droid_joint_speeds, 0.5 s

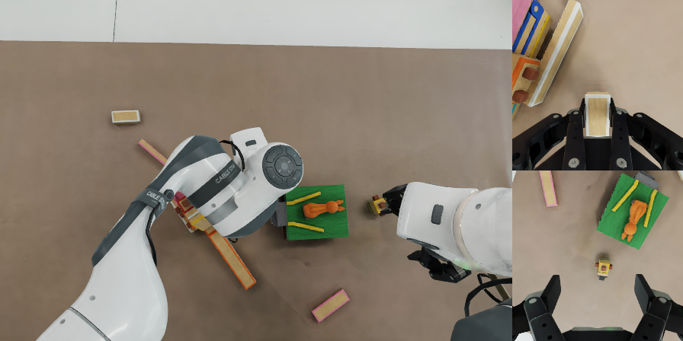R joints 39 -19 -18 -115 -3 97 -95, 432 -248 314, -5 4 -100, 88 47 -3, 80. L joints -39 32 -5 -89 18 117 -110, 561 25 41, 9 22 -97, 89 -46 -2, 32. Camera 452 1 864, 15 -2 -99, 0 -100 2

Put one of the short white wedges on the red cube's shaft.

[-0.01, -0.02, 0.01, -0.03, -0.03, 0.02, 0.00, 0.09, -0.01, 0.03, 0.01, -0.01, 0.00, 0.04, -0.01, 1.00]
